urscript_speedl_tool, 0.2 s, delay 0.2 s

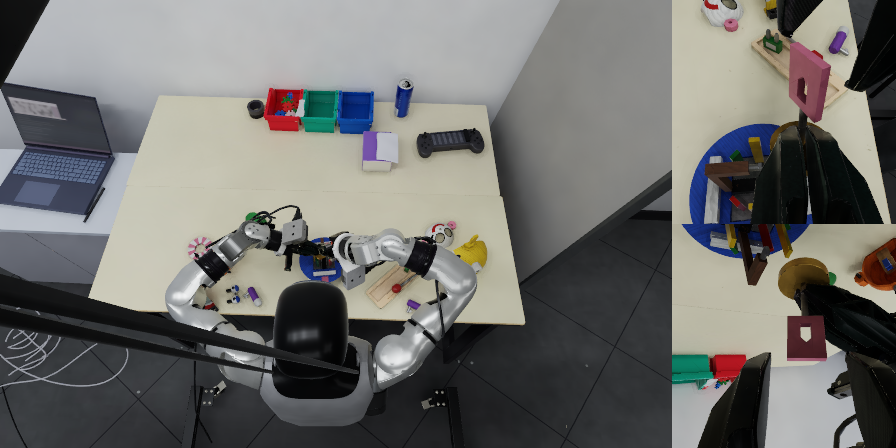R -37 835 384, -48 77 43, -83 -23 -50, 37. L -62 880 391, 87 50 -2, -1 -1 -100, 4. Camera 1058, -2 88 47, 100 2 0

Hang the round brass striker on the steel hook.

speedl(in_tool([0.002, -0.001, 0.026, 0.00, 0.00, 0.00]), a=5) # right
rq_move(146) # right
speedl(in_tool([0.000, 0.000, 0.000, 0.00, 0.00, 0.00]), a=5) # left
rq_move(255) # left
